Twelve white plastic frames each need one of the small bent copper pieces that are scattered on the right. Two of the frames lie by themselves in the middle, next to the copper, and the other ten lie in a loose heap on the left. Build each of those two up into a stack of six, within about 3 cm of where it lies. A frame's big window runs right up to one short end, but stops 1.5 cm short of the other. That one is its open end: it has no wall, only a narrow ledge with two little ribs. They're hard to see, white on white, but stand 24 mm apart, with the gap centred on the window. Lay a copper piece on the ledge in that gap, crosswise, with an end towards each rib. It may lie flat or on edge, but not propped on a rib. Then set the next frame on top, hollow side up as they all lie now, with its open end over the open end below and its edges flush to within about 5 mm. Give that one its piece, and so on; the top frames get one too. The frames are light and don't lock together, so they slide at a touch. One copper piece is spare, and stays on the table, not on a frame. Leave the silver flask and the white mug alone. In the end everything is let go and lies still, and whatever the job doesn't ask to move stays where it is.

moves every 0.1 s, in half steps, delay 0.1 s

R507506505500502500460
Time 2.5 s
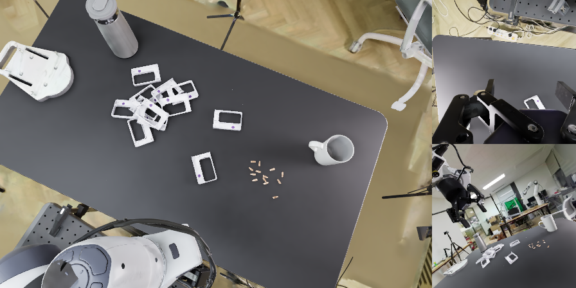C579 R484664219520597488408523533087e389583142

R514514512502506500460
R532530528504512501460
R548544540506518503460
R559556546507524505460
R567562549505526505464
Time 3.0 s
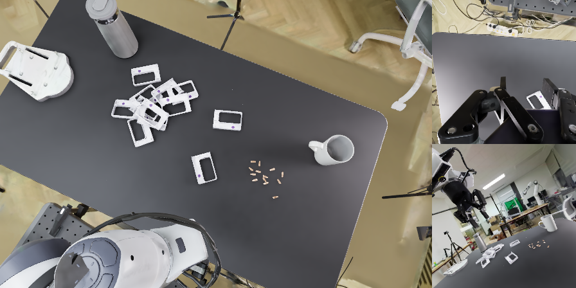C579 R488668224520597490410522538047e393579147

R572560553505528507473
R576560554505528507482
R578560556505530507492
R578558556505530507500
R578558556505530507500
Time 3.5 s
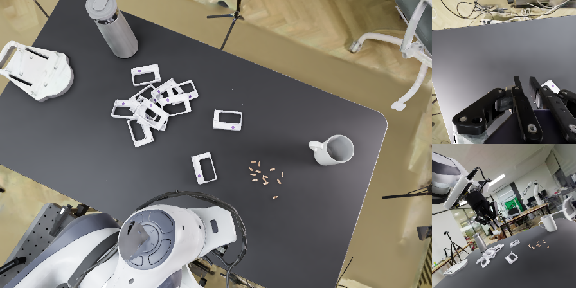C579 R498679233517598492417518552019e407570163

R579560558505530507500
R578560556505528505500
R579560558505528505500
R579562558505528505500
R577560558505528505500
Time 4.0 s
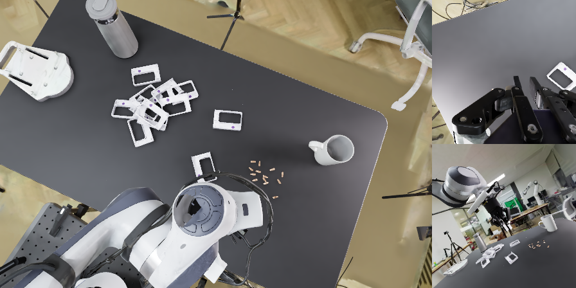C579 R510689242513599494426514565020e422568180

R579562560505528505500
R579562560505528505500
R577562560505528505500
R579562560505528505500
R579562562505528505500
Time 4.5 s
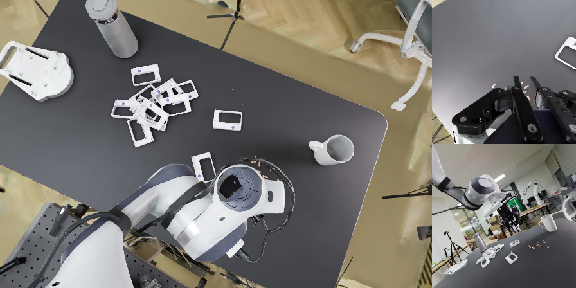C579 R521700252509600496436509577020e436571196

R579562560505528505500
R579562562505528505500
R581564562503528504500
R579562560503528504500
R579564562505528505500
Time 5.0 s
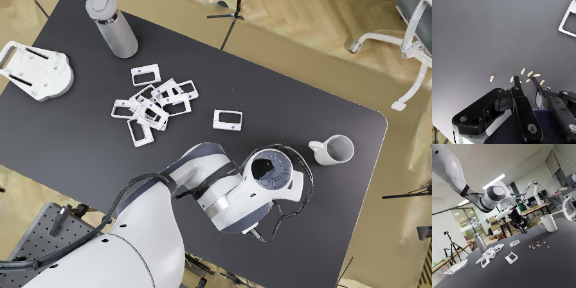C579 R532711262505600497449505586020e447578209

R577562560505528505500
R572558557505526505500
R559546546503520506500
R548538542503518506500
R539530537503516508500
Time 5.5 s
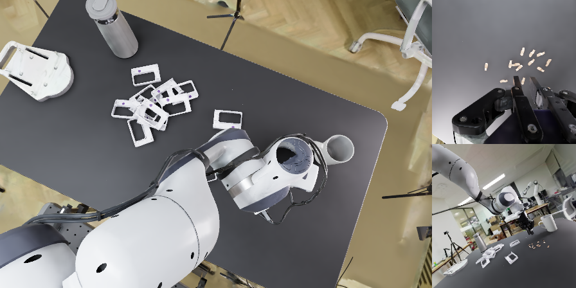C579 R543720270504600498460503592020e457588219

R533524534503514508500
R528520528503512508500
R524518525503512508500
R519514520501510508500
R517512518501510506500
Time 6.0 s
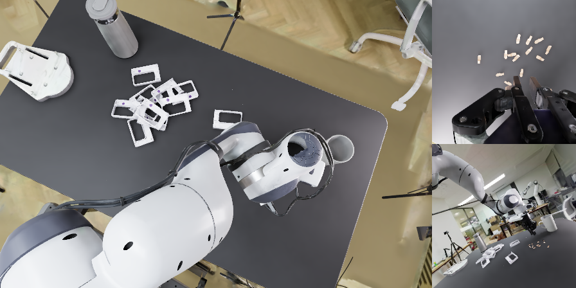C579 R547724273503600499465502594020e461593223

R515512518501508506500
R515512518503508506500
R512510516503508506500
R510508513503508506500
R505504509501506506500
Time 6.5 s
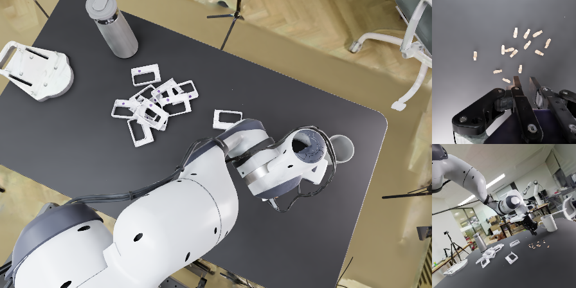C579 R549726275503600499468501595020e463596224

R503500508501504506500
R501500508501504506500
R501498508503504506500
R503500506503504506500
hold
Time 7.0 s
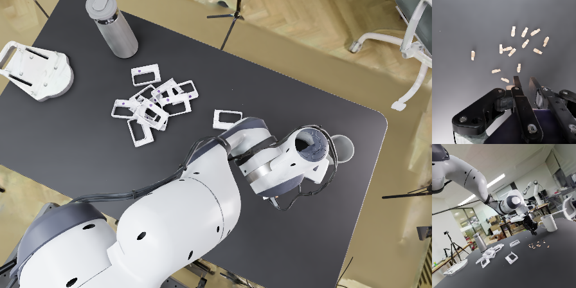C579 R549726276501600500469501595020e464597224

hold
hold
hold
hold
hold
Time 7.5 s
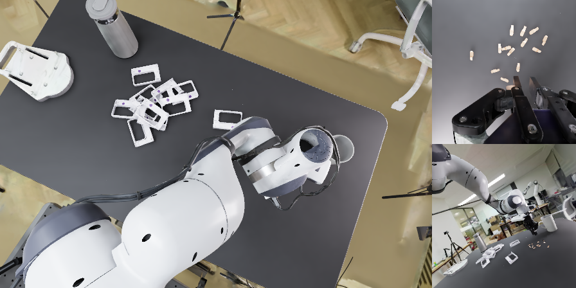C579 R550727276500600500470499595020e465598224

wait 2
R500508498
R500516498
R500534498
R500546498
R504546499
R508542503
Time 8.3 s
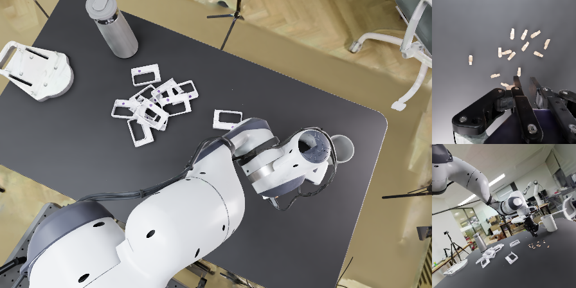C579 R548731276498600499471500596020e466599225

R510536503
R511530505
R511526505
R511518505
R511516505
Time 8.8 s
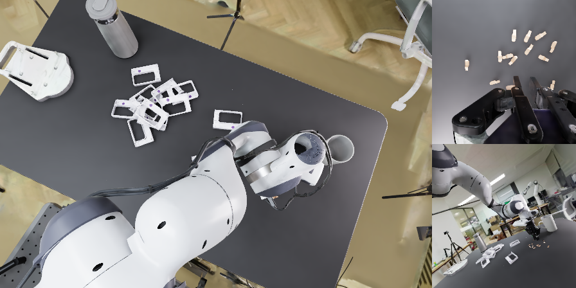C579 R548737276498600499471500596020e467602226

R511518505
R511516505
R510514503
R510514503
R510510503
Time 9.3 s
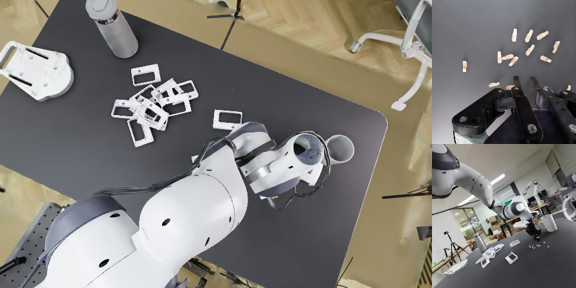C579 R548739276498600499471500596020e468604227

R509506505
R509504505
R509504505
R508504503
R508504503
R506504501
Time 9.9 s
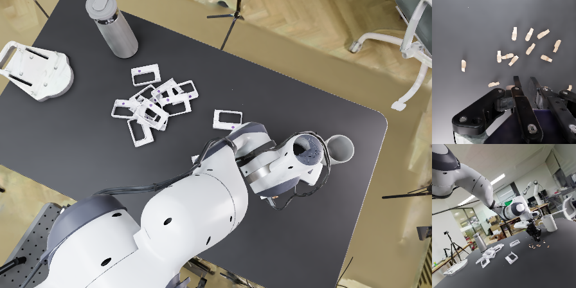C579 R549739276499600500471500596020e468604227

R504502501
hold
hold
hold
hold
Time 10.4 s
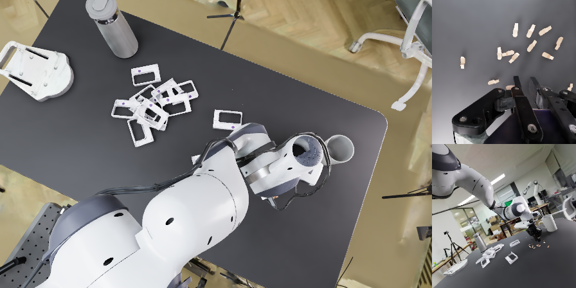C579 R550740276500600501470499595020e469605227

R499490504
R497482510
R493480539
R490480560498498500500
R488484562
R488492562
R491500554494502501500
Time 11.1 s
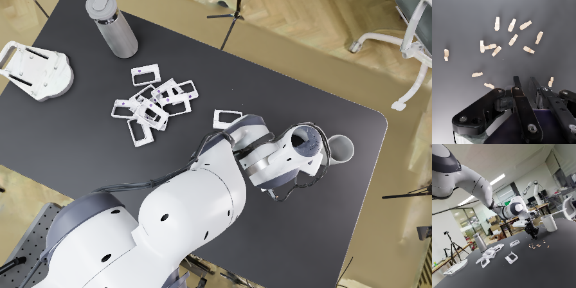C579 R549737285500600503468497595020e468605229

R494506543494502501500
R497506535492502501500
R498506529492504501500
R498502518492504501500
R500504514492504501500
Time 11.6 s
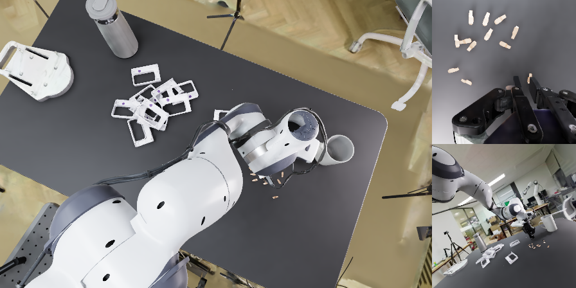C579 R548738293500600503467497594020e467608232

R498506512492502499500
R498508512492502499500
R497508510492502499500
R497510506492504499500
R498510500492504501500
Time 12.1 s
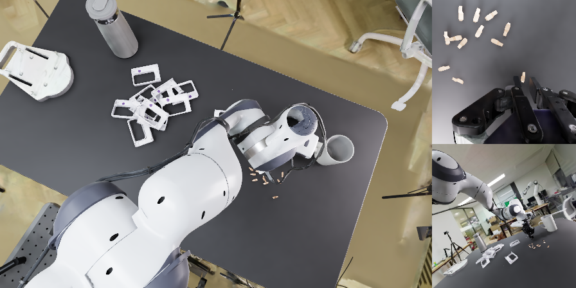C579 R548739295500600503467497594020e468610233

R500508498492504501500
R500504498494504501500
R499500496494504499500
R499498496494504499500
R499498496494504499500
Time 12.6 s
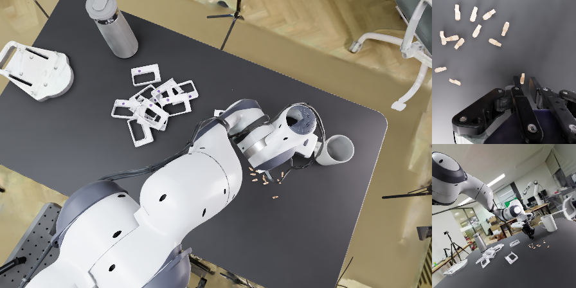C579 R548740295500600503467498594020e468611233

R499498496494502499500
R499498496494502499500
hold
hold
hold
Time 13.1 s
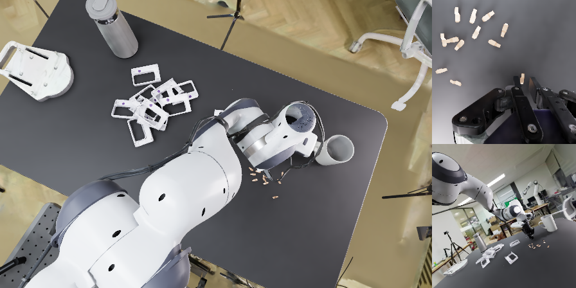C579 R547740295500600501468499595020e468611234

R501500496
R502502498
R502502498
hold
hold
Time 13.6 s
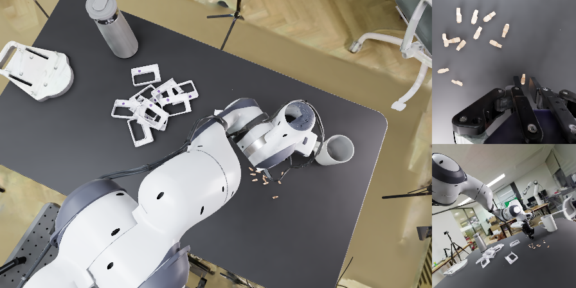C579 R548740295501600500468500595020e467612234

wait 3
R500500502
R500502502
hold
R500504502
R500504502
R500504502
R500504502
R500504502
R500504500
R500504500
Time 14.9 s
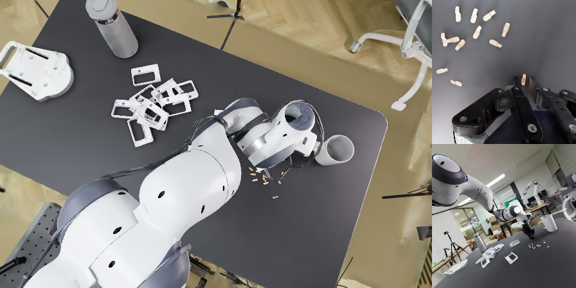C579 R548741295501600500468501595020e468612234

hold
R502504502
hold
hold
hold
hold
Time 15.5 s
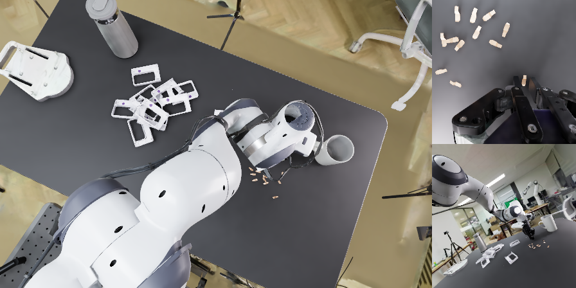C579 R548742295501600499468501595020e468613234

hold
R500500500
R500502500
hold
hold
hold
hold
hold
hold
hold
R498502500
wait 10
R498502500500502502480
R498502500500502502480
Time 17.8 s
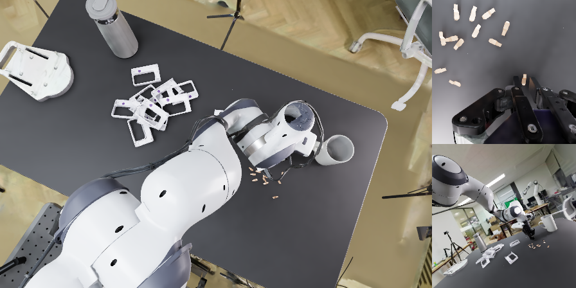C579 R548742295501600500468500595017e468613234

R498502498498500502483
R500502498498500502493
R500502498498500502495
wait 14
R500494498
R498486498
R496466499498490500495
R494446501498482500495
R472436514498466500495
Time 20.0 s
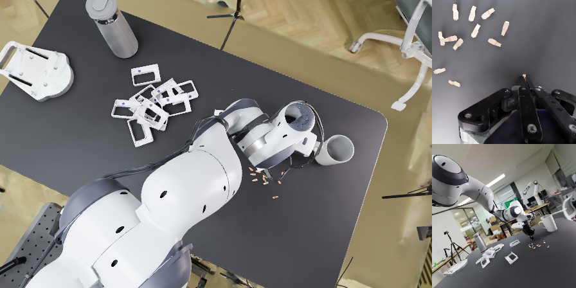C579 R548741296501600500467500594004e468612234

R451430525498454502495
R428442532496446503495
R414454532496444501495
R409468531494442499495
R407474531494442499495
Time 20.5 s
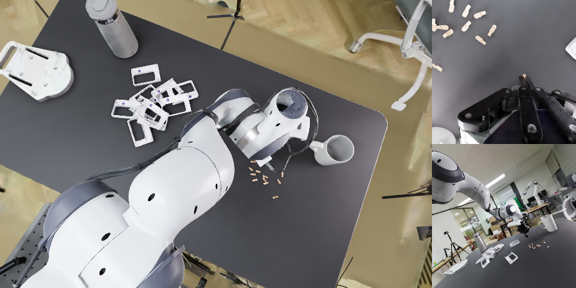C579 R538735303499600502441498581004e465608234

R412478532495440497495
R414478534497440496495
R418478533497440494495
R420476533497442494495
R420476535499442494495
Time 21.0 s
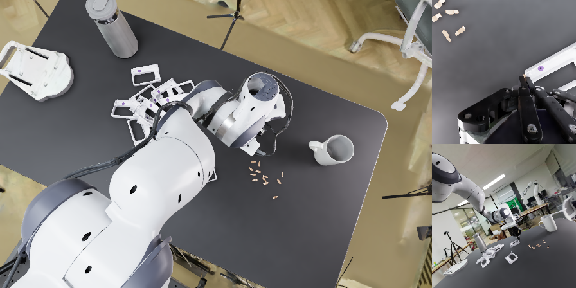C579 R522735312498600500417498556004e461605235

R420476535499442494495
R424478535499442494495
R431478530499446494495
R448480521499456494495
R458482516499462494495
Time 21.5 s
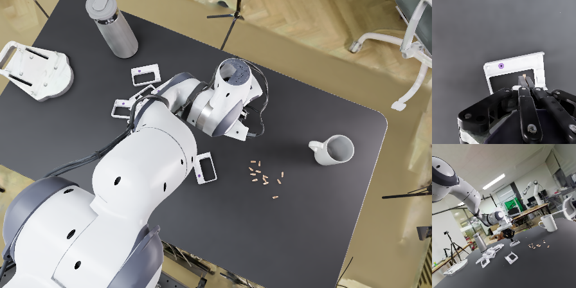C579 R508735320498600501404497527004e457604236

R465486511499468494495
R471486510499470494495
R479486507499476492495
R486492502497484492495
R494498499497490492495
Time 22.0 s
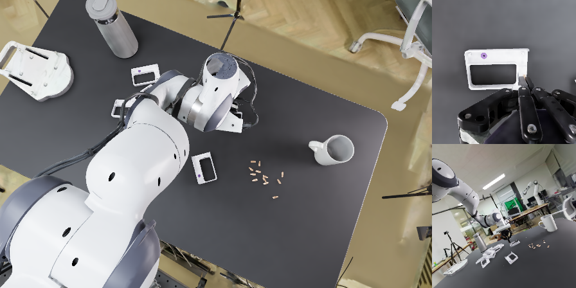C579 R502735323498600501401498513004e456604237

R497498496499492494495
R502500498499494494495
R504502497499494494495
R506504499499494494495
R506504499499494494495
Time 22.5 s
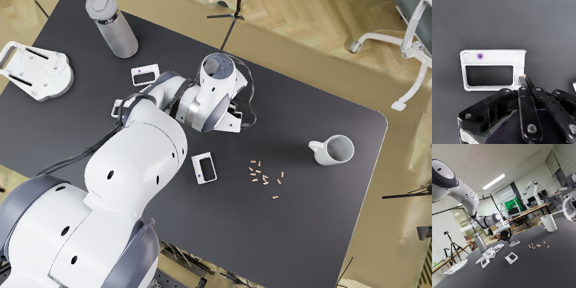C579 R501736323498600500401498512004e456604238

R506504501499494494495
R506504501499494494495
R506502501499494494495
R508500501499494494495
R508498503499494494495
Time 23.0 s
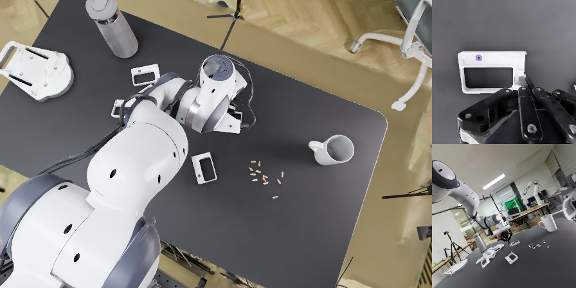C579 R501738323497600500401497512004e456604238

R508496503499494494495
R508494503499494494495
R508494503499494494495
R506494503499496494495
R504496501
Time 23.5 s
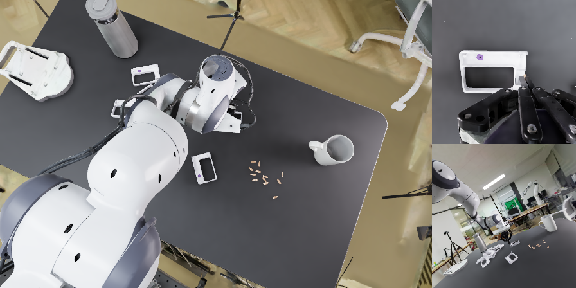C579 R502738323499600500401499510004e456605238

R504496501
R502496500
R502496500
R502496500
R502496498
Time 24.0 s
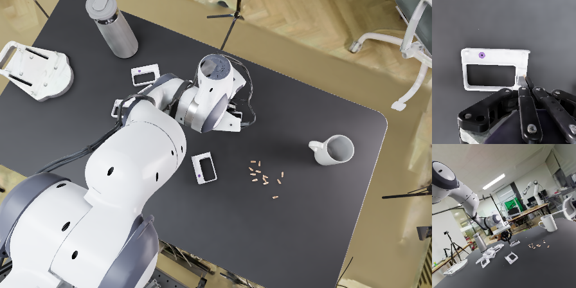C579 R502738323500600500400500509004e455605238

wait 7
R498500498
R496500499
R496500499
R496500499
R496500499
R496500499
R497500496
R497500496500500500514
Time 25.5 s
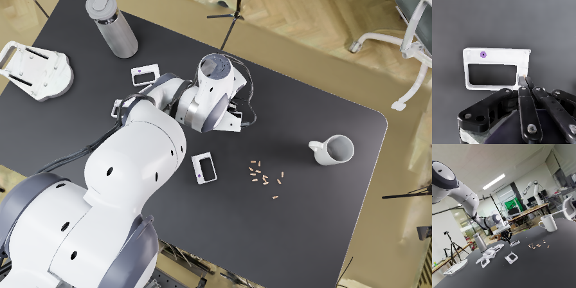C579 R502738323501600500400501510004e455604238

R498500498500500500508
R498500498500500500508
hold
hold
hold
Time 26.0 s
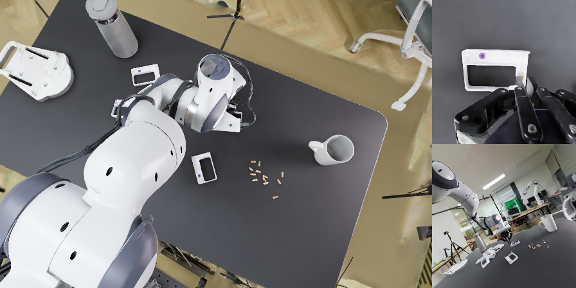C579 R502738323500600500400500510013e455604238

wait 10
R502492502
R502484502
R507468495500500500506
R514456488500500500506
R534460465498500502505
R553468442
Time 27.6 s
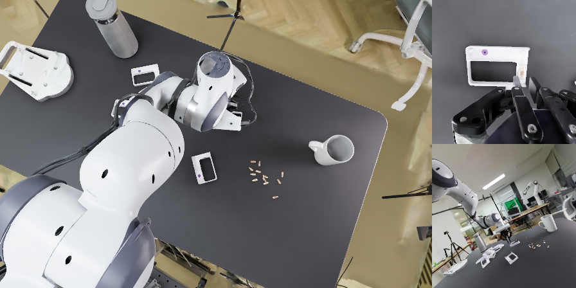C579 R503733323501600501401501510019e455602236

R565480429498500502500
R572490421
R572496421498500502500
R573498425
R549498449
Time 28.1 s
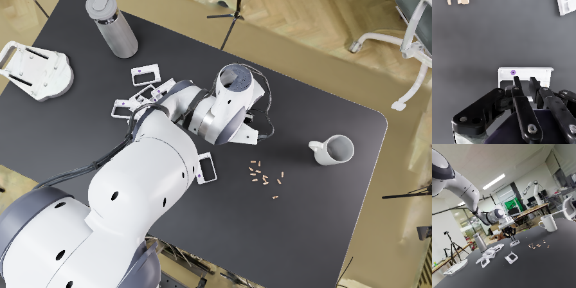C579 R515731312501600500401501513019e458599232

R550498451
R554498450
R565498441
R552498452
R556498450502498502500
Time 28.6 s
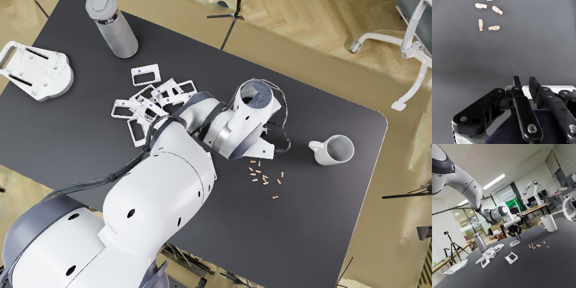C579 R526731300501600499401501513019e462598227

R557498448
R565500441
R550500455
R554500452505498503500
R558500452
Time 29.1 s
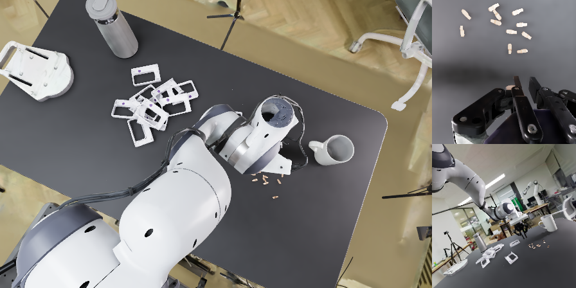C579 R536731291502600498401502514019e466598224

R567500444505500503500
R553500460
R557502460
R561504459
R567506457
